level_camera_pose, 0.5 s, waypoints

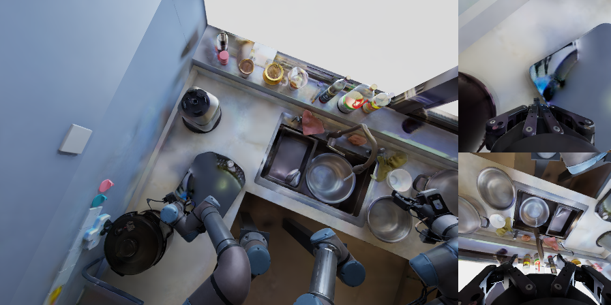R 661 844 -56, 4 88 48, -99 -2 13, 87. L -272 1283 -152, 0 100 1, 88 0 47, 0. Camera 1358, -1 99 12, 100 1 0
R665711236504588548401498513087 L432821212500600501588500547000

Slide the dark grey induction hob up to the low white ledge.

R665711236504588548401498513088 L431822209500600500589500546000
